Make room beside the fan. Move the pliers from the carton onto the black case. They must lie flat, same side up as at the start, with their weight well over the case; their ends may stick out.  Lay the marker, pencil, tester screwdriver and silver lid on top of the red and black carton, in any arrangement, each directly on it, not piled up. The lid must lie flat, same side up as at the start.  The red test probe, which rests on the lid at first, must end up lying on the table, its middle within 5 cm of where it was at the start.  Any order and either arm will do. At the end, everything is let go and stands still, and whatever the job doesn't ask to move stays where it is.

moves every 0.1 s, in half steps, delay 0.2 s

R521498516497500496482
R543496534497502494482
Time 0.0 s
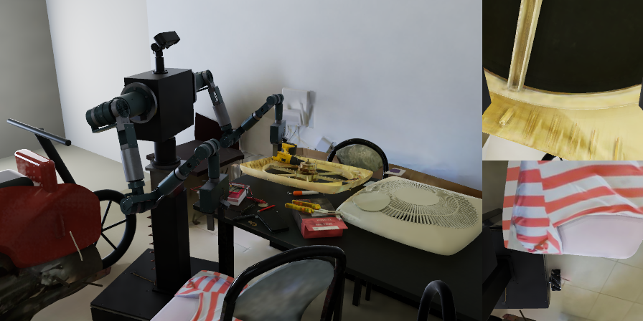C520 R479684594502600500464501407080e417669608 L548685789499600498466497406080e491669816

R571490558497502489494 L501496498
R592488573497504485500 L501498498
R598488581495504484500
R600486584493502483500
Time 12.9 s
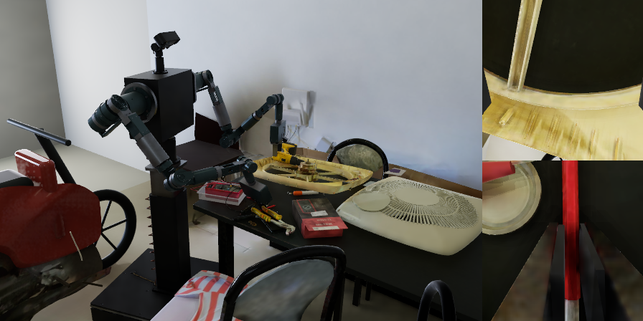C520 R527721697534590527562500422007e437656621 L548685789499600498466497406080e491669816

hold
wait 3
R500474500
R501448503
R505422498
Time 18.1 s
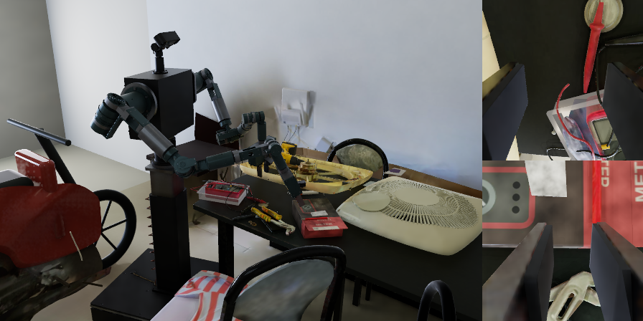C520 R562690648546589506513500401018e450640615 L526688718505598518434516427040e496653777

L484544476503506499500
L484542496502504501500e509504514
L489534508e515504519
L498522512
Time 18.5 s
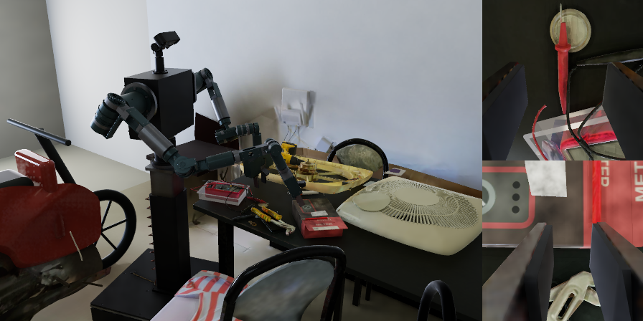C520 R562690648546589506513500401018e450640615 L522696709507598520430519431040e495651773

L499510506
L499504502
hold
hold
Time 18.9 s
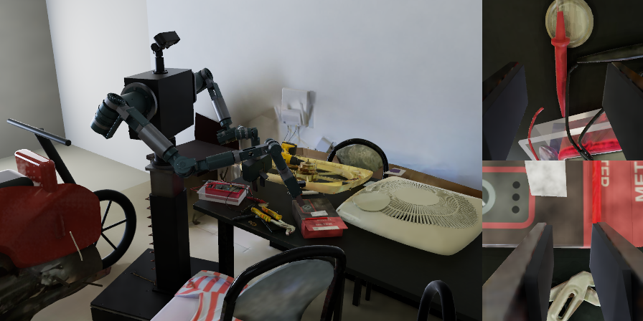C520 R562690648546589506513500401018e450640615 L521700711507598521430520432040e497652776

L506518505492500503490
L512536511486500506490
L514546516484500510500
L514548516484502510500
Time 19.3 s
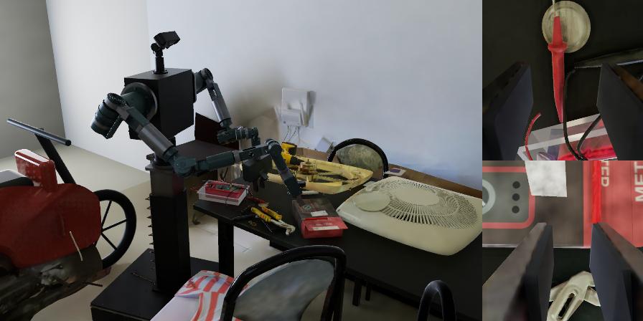C520 R562690648546589506513500401018e450640615 L522703711507598516429516431033e497653778

L509544514490500506500
L503536511495500504500e506510528
L500526509e508504520
L499518506
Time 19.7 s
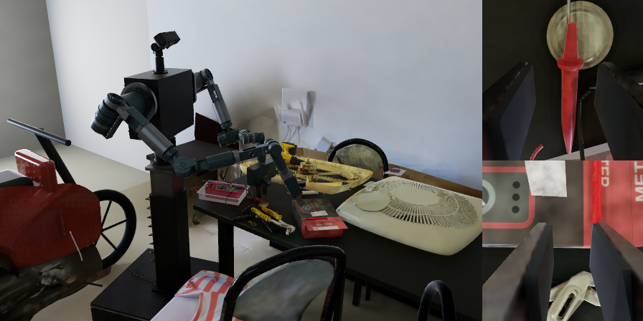C520 R562690648546589506513500401018e450640615 L525712714501600507429506430031e497659787

L499510502
hold
hold
hold
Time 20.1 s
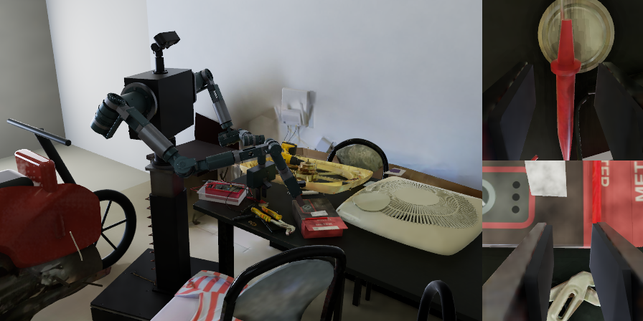C520 R562690648546589506513500401018e450640615 L524715714500600506428504431031e497659789

L496514503
L495528504
L495528506
L495522504
L498512504500500500476
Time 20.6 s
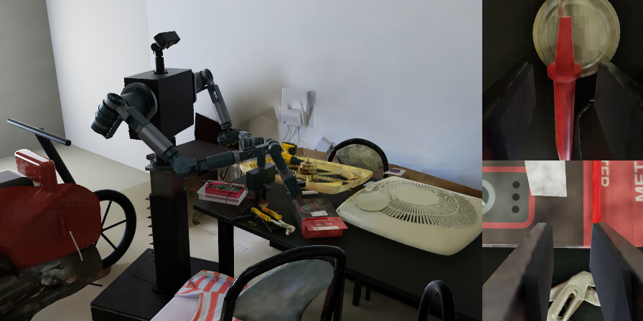C520 R562690648546589506513500401018e450640615 L524718714500600506428504430031e497660790

L499504502500500500476
L500500500500500500490
L500500500500500500490
L500502500500500500490
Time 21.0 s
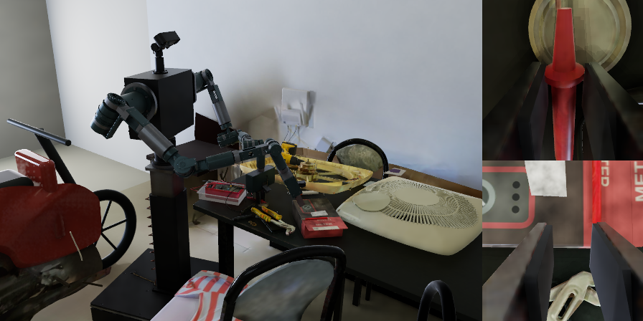C520 R562690648546589506513500401018e450640615 L523720715500600506428504430018e496661790

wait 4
L507488499504496497490
L514476499506490492490
L517480502511484488490
L512490507516480486490
L511496510520476483490
L511498513523474483490
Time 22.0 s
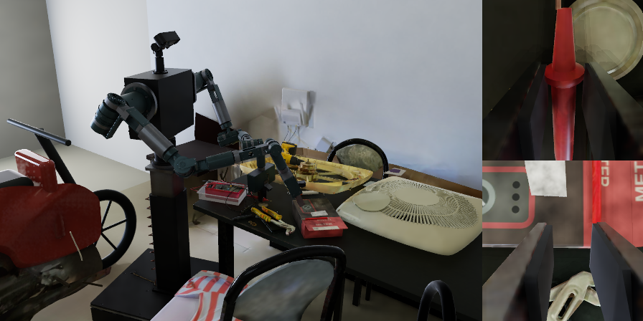C520 R562690648546589506513500401018e450640615 L526718716506599513436514425018e497659787

L510500512524476485490
L508500511520478488490
L508504511517482489490
L505508512515486492490
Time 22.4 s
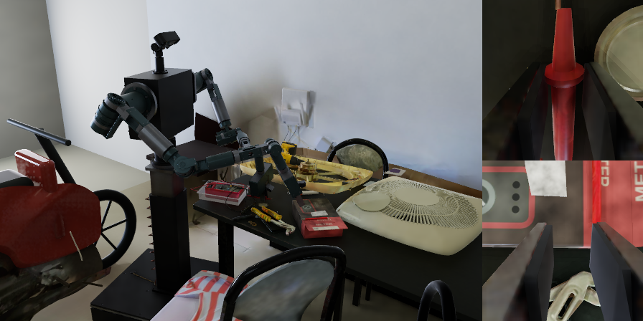C520 R562690648546589506513500401018e450640615 L528718719513594532453534418018e495655778

L501510507508492497490
L498512504
L498508504
hold
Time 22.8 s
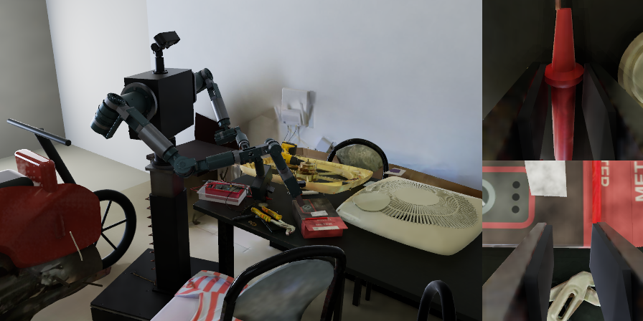C520 R562690648546589506513500401018e450640615 L529720721514590541462543418018e494652773

L500500500500500500514
L500500500500500500509
hold
hold
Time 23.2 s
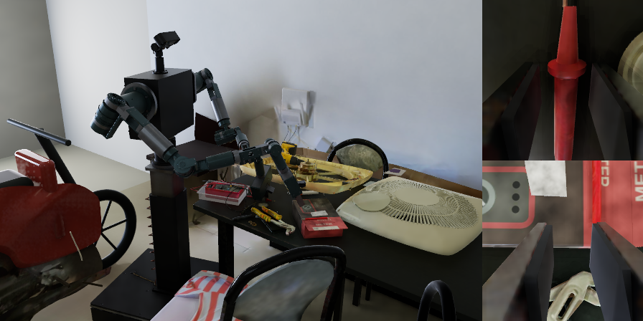C520 R562690648546589506513500401018e450640615 L529720721514590541462543418027e494652773

hold
hold
hold
hold
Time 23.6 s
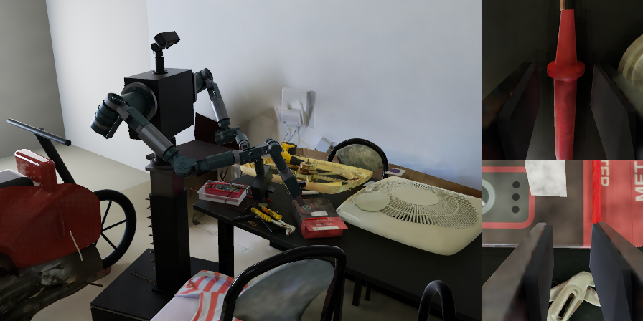C520 R562690648546589506513500401018e450640615 L529720721514590541462543418027e494652773

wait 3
L497474489
L492448480
L498422478496496500512
L504404480491494500512
L514390482488494501500
L519382485487492500500
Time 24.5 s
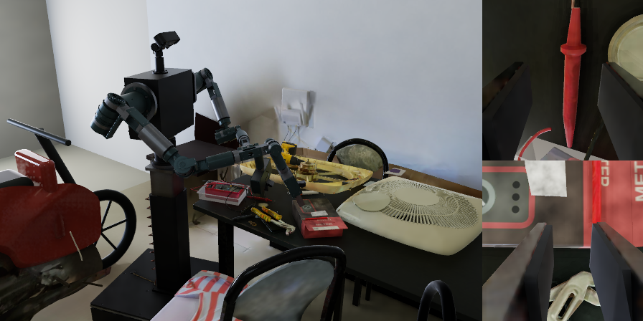C520 R562690648546589506513500401018e450640615 L528708718513591540463542417037e495649771

L544404498485486499500
L566426512485484499500e557458525
R490488519499494497540 L591462532485480499500e568464547
R480476542499490497540 L612488545484476496500
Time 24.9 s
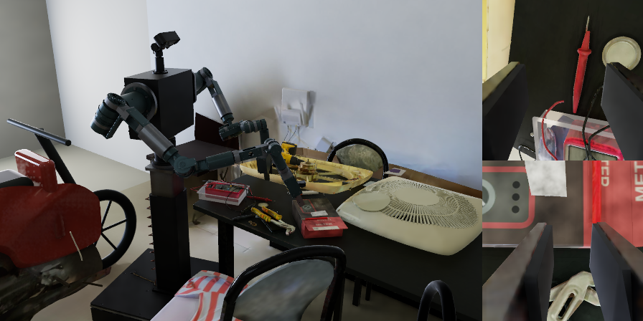C520 R562690648546589506513500401018e450640615 L534686716510594531470533410039e501643771

R466464568501484498527 L619500553484474496500
R455456589502476496507 L617504552485476494500
R452462599500474496500 L618506555485476494500e546470554
R450472603500474496500 L615506552485476494500e544464550
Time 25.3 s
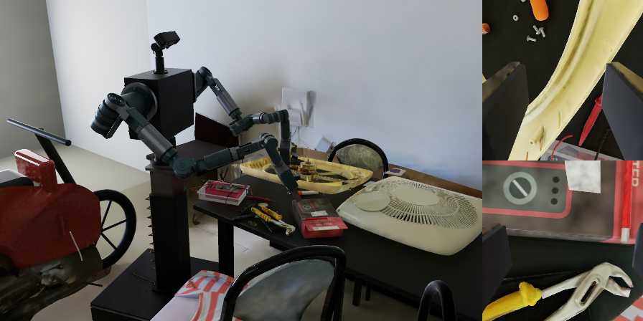C520 R557685658546588510522500402065e449642615 L557684725508597521487522403039e513638781

R446484607502472496500 L614504553488476493500
R446494607501472498500e489526537 L602506547489478494500
R446506607501472498500e489528542 L582520538491482495500
R446512612504472497500 L566534533491486495500
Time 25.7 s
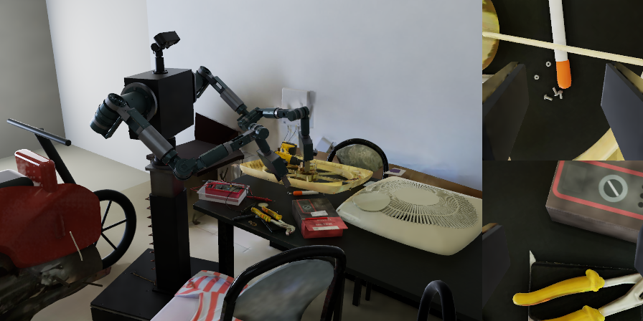C520 R546680680545587520541500409066e447645618 L582686736509599512505512401039e520632791

R450528596502476496500 L544540523494492499500
R455540585501478498500 L527542517497494501500
R465548563500484500500 L515532510
R470552548501488498500 L509524505498500499500
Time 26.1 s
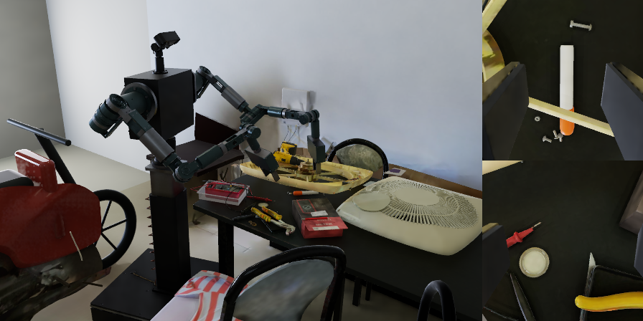C520 R535684702542586530558500418066e445650626 L594693742511599507514506401039e523629793

R477550526500492500500 L504512502
R481548510500496500500
R488534501
R491526495
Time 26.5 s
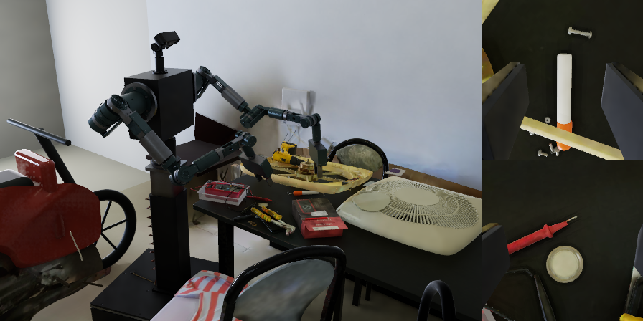C520 R529694711540585533564500423066e441654628 L595697742511599506515504401039e522629793

R496512498
R498504499
hold
hold
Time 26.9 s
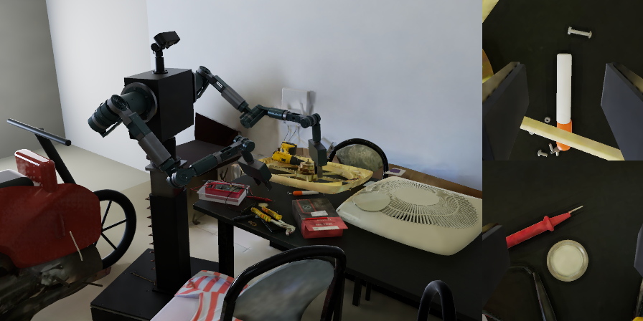C520 R528698710540585533564500423066e439656628 L595697742511599506515504401039e522629793

R504526505
R507554508500504500500
R503572506501506503500
R504576509501506503500
R497566501
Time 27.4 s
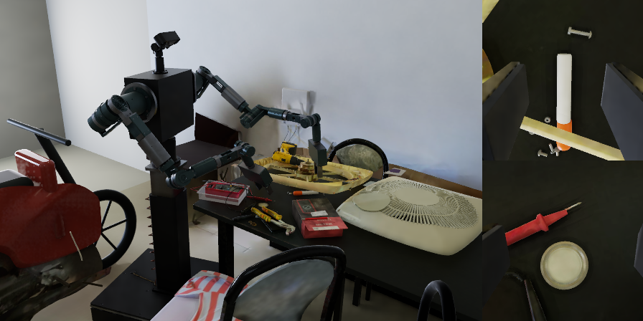C520 R529705711541585533563500422066e438658629 L595697742511599506515504401039e522629793

R488552498
R489538494
R492528494
R497514496
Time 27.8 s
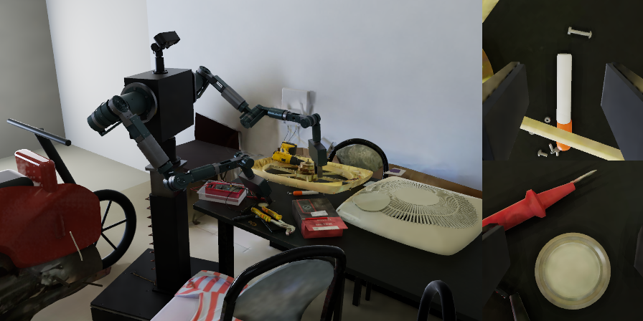C520 R529718711541585532561501421066e435660631 L595697742511599506515504401039e522629793

hold
hold
hold
hold
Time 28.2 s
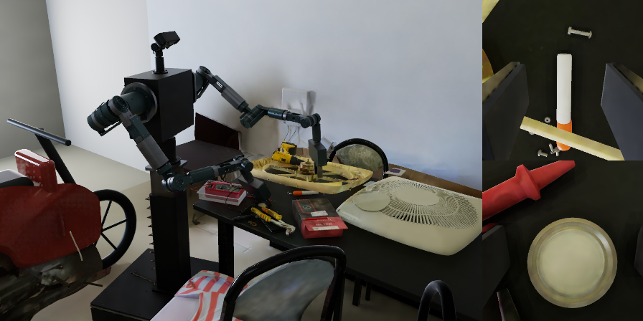C520 R528720711541585532561500421066e434661631 L595697742511599506515504401039e522629793

R500502500
R500504500
R499504502
hold
R500502500500500500469
R500502500500500500469
R500500500500500500488
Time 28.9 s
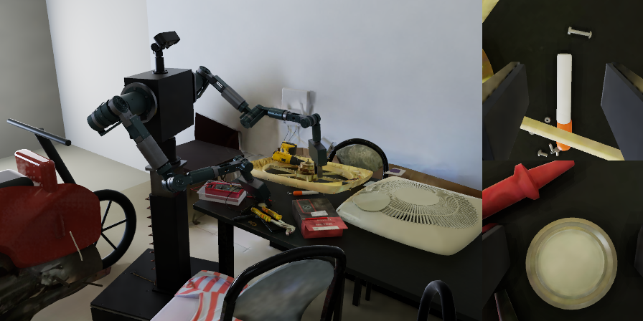C520 R529721711541585532561500421056e434661631 L595697742511599506515504401039e522629793

R498500499500500500488
R498500499500500500488
hold
hold
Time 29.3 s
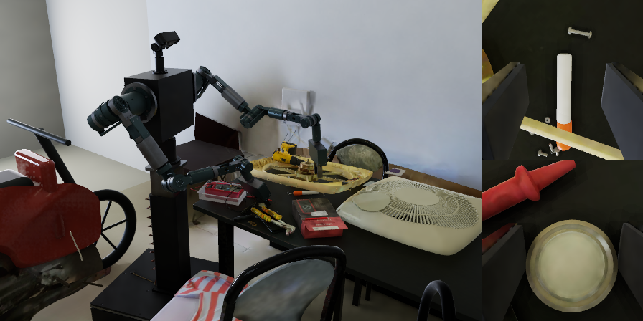C520 R528721711542585532561500421047e434661631 L595697742511599506515504401039e522629793

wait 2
R505478494
R514456487
R535438464500504500490
R553428442
R568426427499506497490
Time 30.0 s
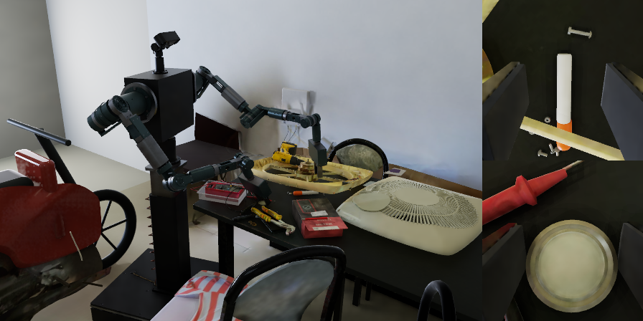C520 R530716708541586532561501421047e435660630 L595697742511599506515504401039e522629793

R574430419499510497490
R578452412501512498490
R583472406500514500490
R582486408500514500490
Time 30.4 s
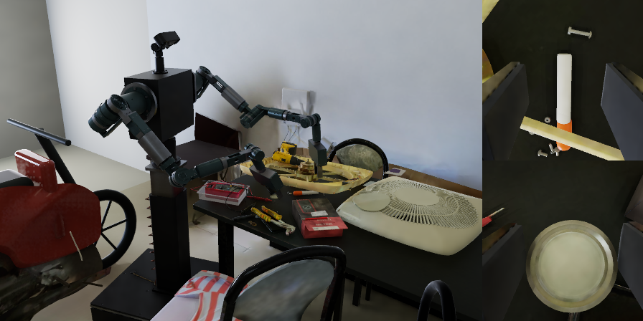C520 R543702693543585530557500418047e442653625 L595697742511599506515504401039e522629793

R583492406501514498490
R575496413500514500490e528468508
R569494421500514500490e531464514
R557498439503510499490
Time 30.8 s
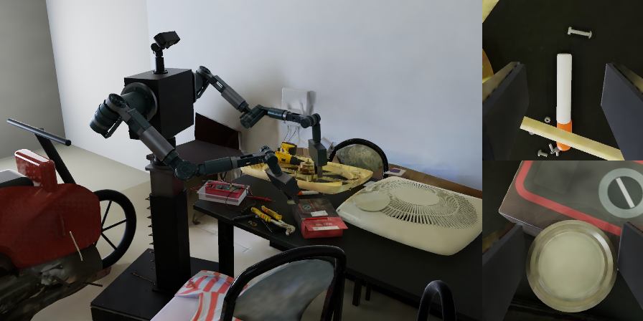C520 R560700673546586525548500412047e448645623 L595697742511599506515504401039e522629793

R549502445502508501490
R538510459
R527514471
R512516486
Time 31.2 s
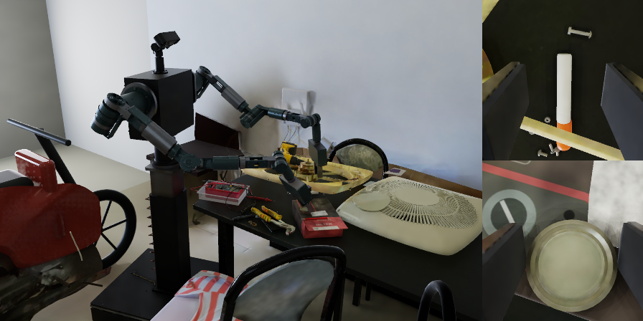C520 R572701659547586522542500409047e454638625 L595697742511599506515504401039e522629793

R504512497
R502506501
hold
R500500500498500499514
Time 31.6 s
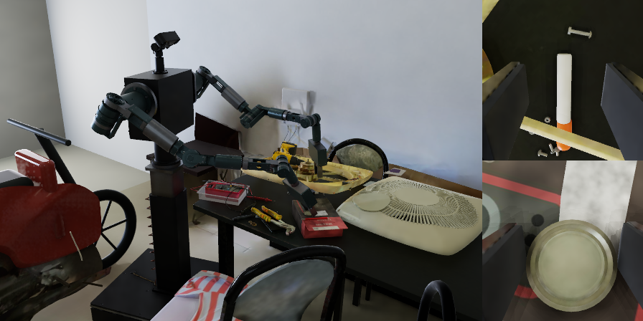C520 R574704657547586522541501409047e456634627 L595697742511599506515504401039e522629793

R500500500498500499512
hold
hold
hold
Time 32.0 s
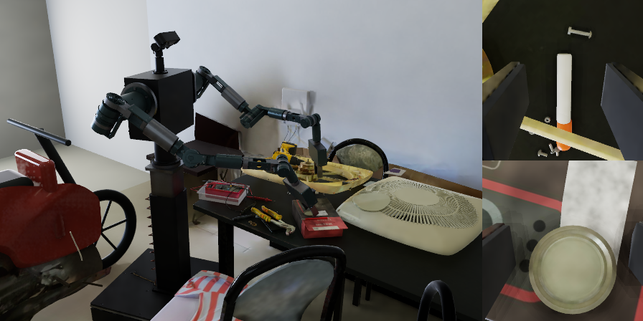C520 R575703657547585522541500409059e456634627 L595697742511599506515504401039e522629793

hold
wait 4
L496522498500500500489
L493544496500500500489
L488558496502500501495
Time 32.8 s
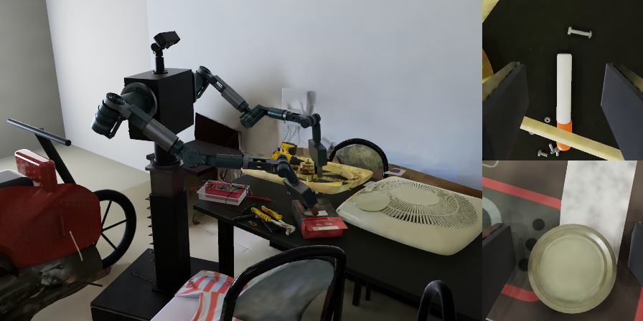C520 R575703657547585522541500409059e456634627 L595698742511599506515504401036e522630793

L488562498
L489554499
L495544502
L497530501
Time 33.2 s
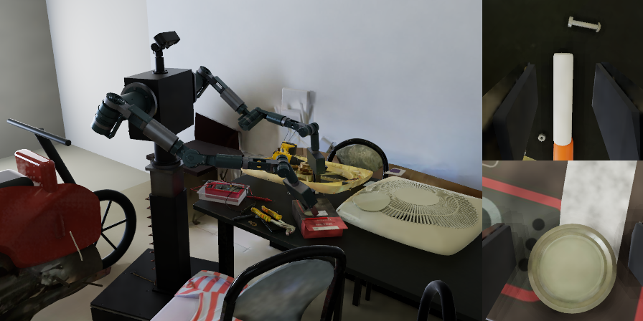C520 R575703657547585522541500409059e456634627 L594709742511599506515505401029e520633792

L497522501
L500510500
hold
hold
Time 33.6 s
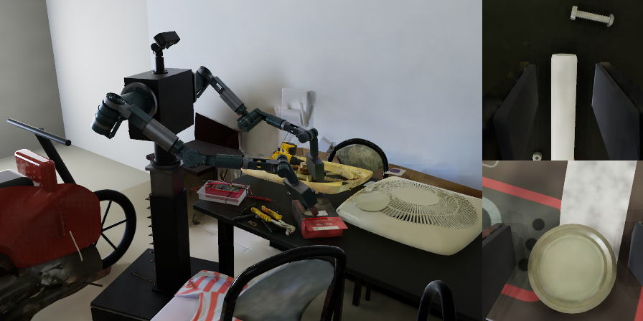C520 R575703657547585522541500409059e456634627 L593715742511599506515505401029e519634791

hold
L504508500
L512514499
L510516503
L507514499
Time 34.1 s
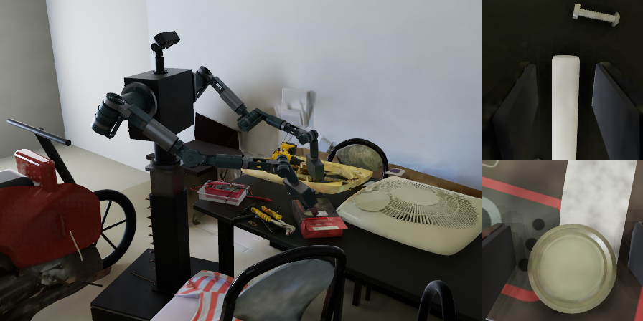C520 R575703657547585522541500409059e456634627 L594717742511599507515505401029e519633790

L503516499
L502514501
L500508500500500500479
L500502500500500500479
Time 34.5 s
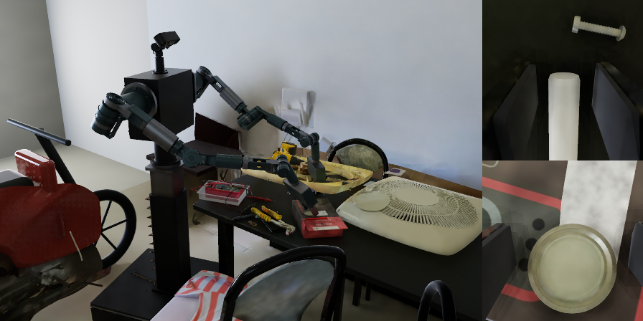C520 R575703657547585522541500409059e456634627 L595720743511599507515505401029e520630787

L500500500500500500492e504490497
L500500500500500500493
L502500501500500500493
hold
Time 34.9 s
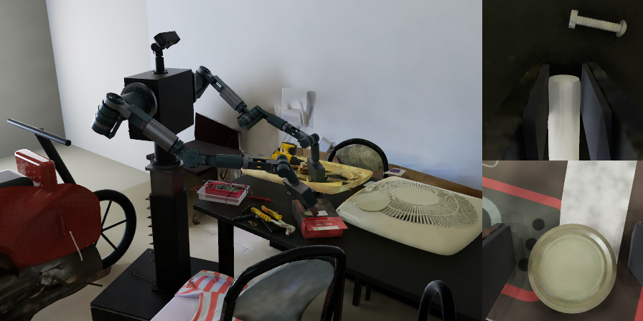C520 R575703657547585522541500409059e456634627 L595721742511599507514505401016e520629786

hold
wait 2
R481478492 L502480501503500499490
R465458484 L501458503
R442460460498506504500 L512454504503502486490
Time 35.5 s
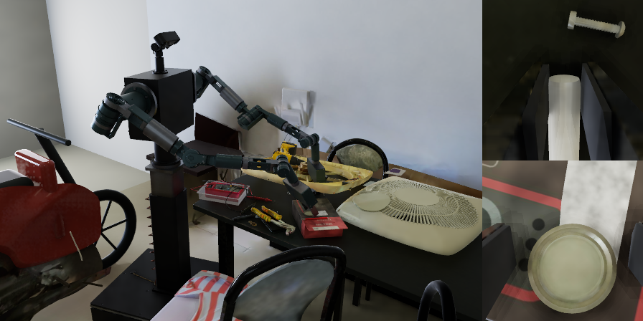C520 R574702657547585522541500409059e455635625 L595720742511599507515505401016e520629787

R423466448496512507500 L522458509504502475490
R409468436495516509500 L530462516504504462490
R400466432494516511500 L544458519505506448490
R398466428494516511500 L545462510507504456490
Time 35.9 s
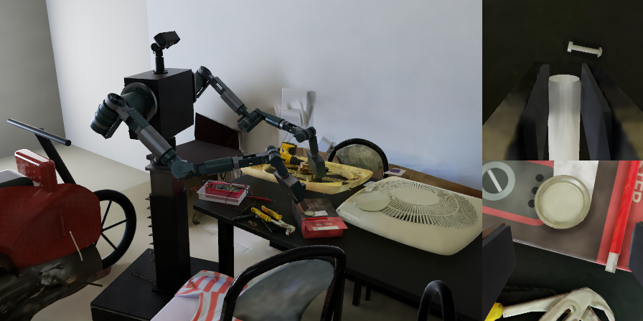C520 R561693649545587518535501406059e447643613 L599710743525596509514505401016e520635795

R399466431496518512500e448522443 L546462499507502465490
R406468435496518512500e452520454 L553452481508504472490
R412468440497516510500 L556448471508504480490
R424472447498512508500 L536432453504518497490
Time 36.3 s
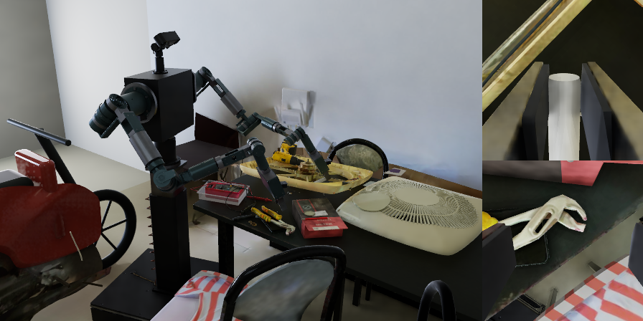C520 R539686635539592510523501403059e436648599 L610701744553584513514507401016e519641803

R436476455497512505500 L511428445501534516490
R445480462497510505500 L498422431502550522490
R455484470499508506500 L486426423506560523490
R470488480500506504500 L474446421511566517490
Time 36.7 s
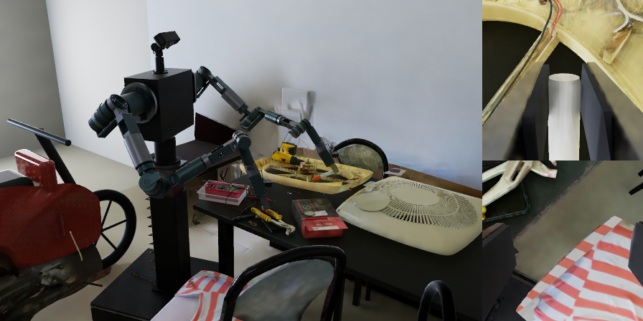C520 R523680625534594504513500401059e429649590 L615687734553585505494510401015e523631797

R481492485 L465464425515568510490
R490496493 L459482428515568506490
R497500496 L457490432515568501490
L453492430517568498490
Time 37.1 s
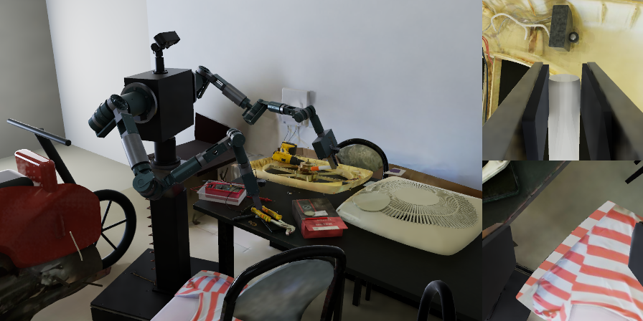C520 R517678621532595503510500401059e426648587 L609678718541591490445515418015e525621791

L453492430517570498490
L451496429516570495490
L451498429514568491490e485502467
L447506425513568489490e481512467
